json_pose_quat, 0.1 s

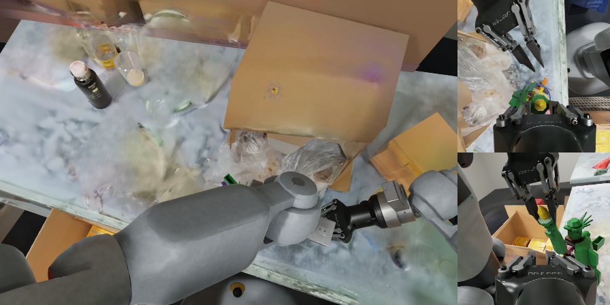R 255 -116 343, -12 87 -48, 98 1 -22, 17. L 274 -54 367, 11 -4 -99, -92 39 -11, 31. Camera 151 36 1158, 34 -1 -94, -4 -100 0
{"right": {"position": [0.255, -0.116, 0.343], "rotation": [0.422, -0.644, -0.573, -0.282], "gripper": 0.017}, "left": {"position": [0.274, -0.054, 0.367], "rotation": [0.033, -0.552, 0.832, -0.047], "gripper": 0.031}}

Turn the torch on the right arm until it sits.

{"right": {"gripper": 0.018}, "left": {"position": [0.274, -0.052, 0.367], "rotation": [-0.005, -0.499, 0.866, -0.046], "gripper": 0.000}}
